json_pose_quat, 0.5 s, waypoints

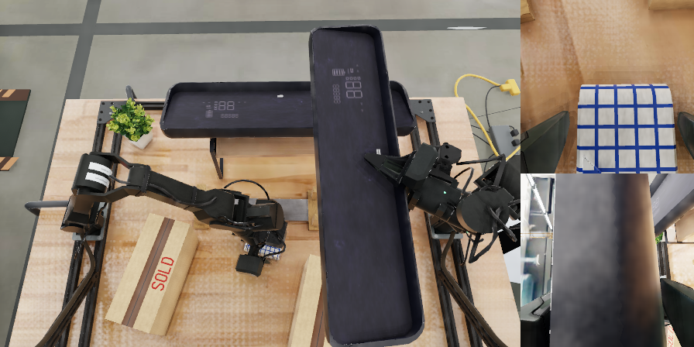R -16 -172 395, 55 82 -15, -2 -16 -99, 54. L -60 -8 17, -14 -45 -88, -96 27 1, 76. Camera -305 13 1015, 41 0 -91, 0 -100 0
{"right": {"position": [-0.016, -0.172, 0.395], "rotation": [0.619, -0.732, 0.194, -0.210], "gripper": 0.054}, "left": {"position": [-0.060, -0.008, 0.017], "rotation": [0.196, 0.586, -0.773, 0.142], "gripper": 0.076}}

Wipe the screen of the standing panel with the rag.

{"right": {"gripper": 0.040}, "left": {"position": [-0.055, 0.000, 0.042], "rotation": [0.213, 0.585, -0.766, 0.159]}}
